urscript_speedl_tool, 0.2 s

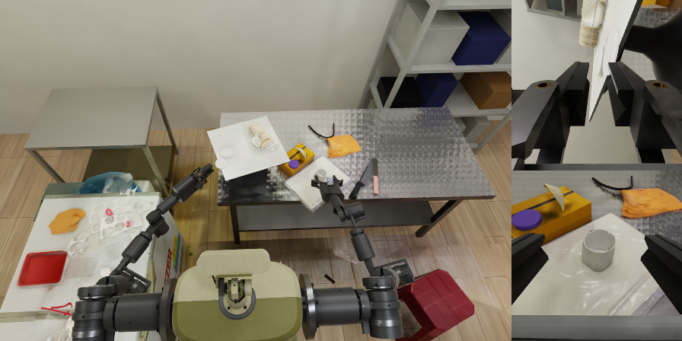R 350 1322 870, 0 49 87, 100 0 0, 77. L -219 1224 852, 64 6 77, 10 98 -16, 16. Camera 1461, 0 82 57, 100 0 0

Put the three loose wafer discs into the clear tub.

speedl(in_tool([0.000, 0.000, 0.000, 0.00, 0.00, 0.00]), a=5) # right
rq_move(0) # right
speedl(in_tool([-0.018, 0.060, 0.002, 0.10, 0.39, 0.64]), a=5) # left
rq_move(194) # left
